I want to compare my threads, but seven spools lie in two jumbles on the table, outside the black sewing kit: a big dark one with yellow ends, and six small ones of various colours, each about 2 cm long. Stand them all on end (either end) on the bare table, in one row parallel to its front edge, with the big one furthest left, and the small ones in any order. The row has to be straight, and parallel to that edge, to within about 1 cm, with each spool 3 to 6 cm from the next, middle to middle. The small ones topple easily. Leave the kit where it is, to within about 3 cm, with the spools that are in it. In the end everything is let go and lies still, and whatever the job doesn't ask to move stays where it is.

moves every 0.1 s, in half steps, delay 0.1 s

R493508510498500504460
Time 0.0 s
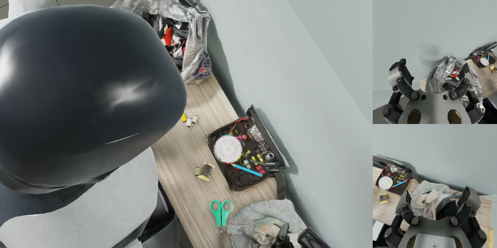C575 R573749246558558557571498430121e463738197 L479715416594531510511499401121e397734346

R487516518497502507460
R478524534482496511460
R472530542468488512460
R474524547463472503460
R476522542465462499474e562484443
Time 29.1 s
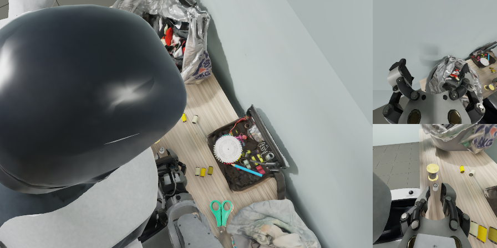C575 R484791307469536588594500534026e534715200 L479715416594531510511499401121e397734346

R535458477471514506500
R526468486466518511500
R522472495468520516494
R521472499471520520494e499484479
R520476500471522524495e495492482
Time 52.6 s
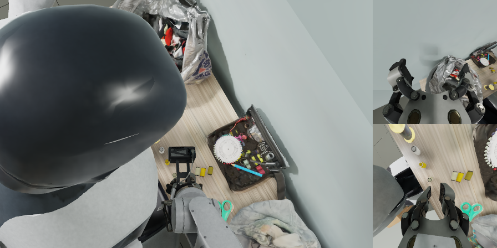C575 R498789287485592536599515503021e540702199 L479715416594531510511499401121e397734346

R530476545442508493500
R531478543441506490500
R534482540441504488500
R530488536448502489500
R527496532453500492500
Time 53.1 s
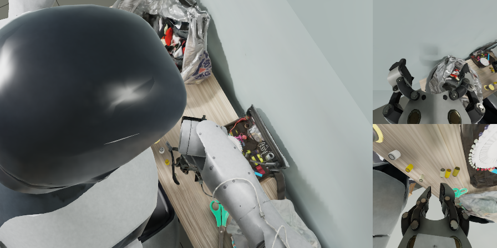C575 R506785291491598480599507489021e546701236 L479715416594531510511499401121e397734346

R516506523469498495500
R515510520485496495500
R507506508492496498500e491482533
R504502506e497486516
R502500505
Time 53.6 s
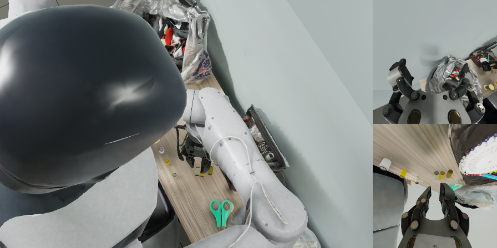C575 R509786294494591459599502488021e542697254 L479715416594531510511499401121e397734346

hold
hold
hold
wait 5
R500512500
R500524500503498499500
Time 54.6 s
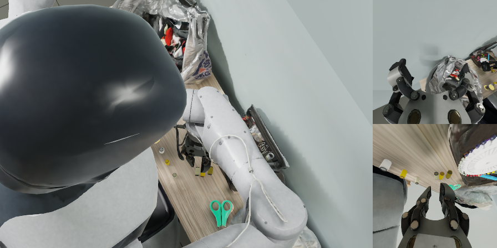C575 R509786295494592460599501489021e541696255 L479715416594531510511499401121e397734346

R499542497
R497552497e488504521
R497544497e488494525
R505526498
R504514500
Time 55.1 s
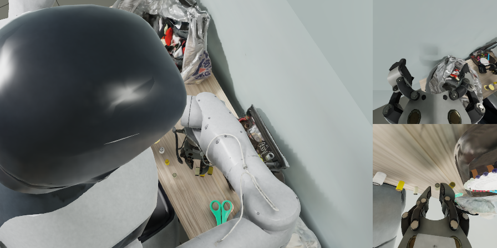C575 R509796295495592461599501490021e540697258 L479715416594531510511499401121e397734346

R501512498
R498508499500500500488e495486515
R498504499500500500488e498484514
R506500501499498497492
hold
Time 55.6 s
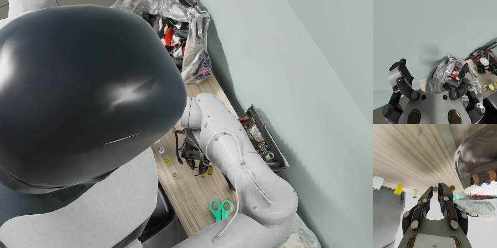C575 R509797295495592461599501490013e539696260 L479715416594531510511499401121e397734346

hold
hold
R501500498500500500504
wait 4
R500484500
R498470499
R493446492513500500500
R485430484528498497500e546434444
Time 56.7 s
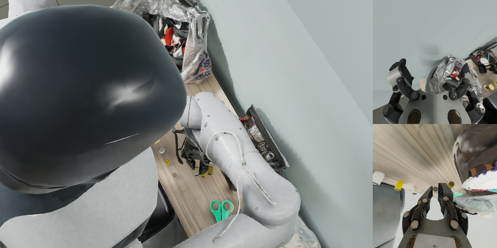C575 R509794294496593462600500491013e541693257 L479715416594531510511499401121e397734346

R485442480550496497500e554444402
R489460477564494495500
R484474468567494498500
R480482467567494498500
R478490466566496500500
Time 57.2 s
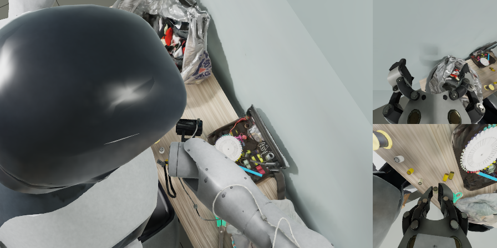C575 R506783292502599513600499496012e550686231 L479715416594531510511499401121e397734346

R476496462565496502500e475534325
R476504460565496503500e453536326
R476512456562500504500
R481522456562500504500
R484532458562498504500
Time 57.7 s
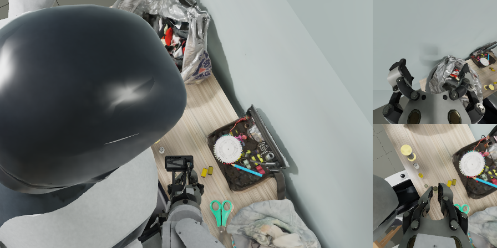C575 R501780289499570571600498503012e543693195 L479715416594531510511499401121e397734346

R487550457551498504500
R485560460540498503500e466566493
R487554476522498501500e478554505
R490548489
R494524499
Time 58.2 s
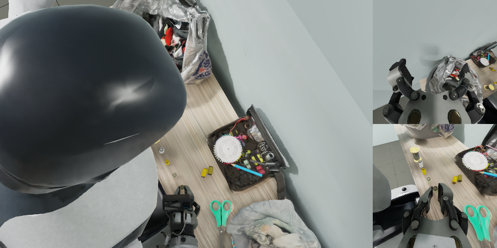C575 R498789282497539592600499504012e535703187 L479715416594531510511499401121e397734346

R497508503
hold
hold
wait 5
R500506500
R500510500
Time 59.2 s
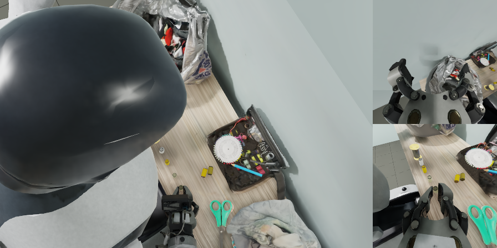C575 R498792282497539592600499504012e534706188 L479715416594531510511499401121e397734346

R499508502
R499506502
R501504498497500501515
R502504496497500501515
R502504496497500501512
